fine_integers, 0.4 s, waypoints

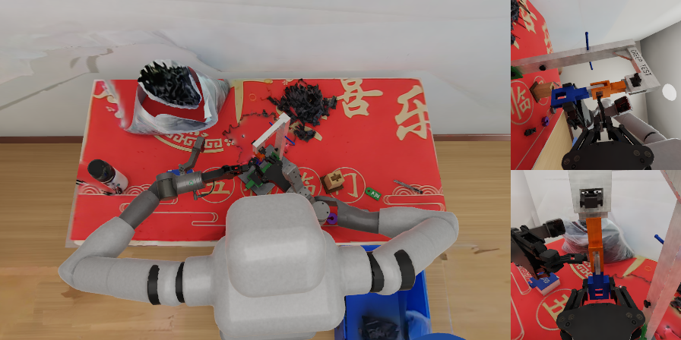R 364 13 198, 74 67 -8, 67 -74 0, 32. L 326 57 248, 17 -98 10, -9 8 99, 10. Camera 0 44 1200, 32 -1 -95, -5 -100 0
36420,1345,19759,-18715,-7248,-17307,3189,32585,5695,24764,14729,688,2010,983

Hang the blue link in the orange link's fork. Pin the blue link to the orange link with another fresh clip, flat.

36286,1476,19767,-18685,-7246,-17291,0,32636,5246,24650,14714,684,1992,0
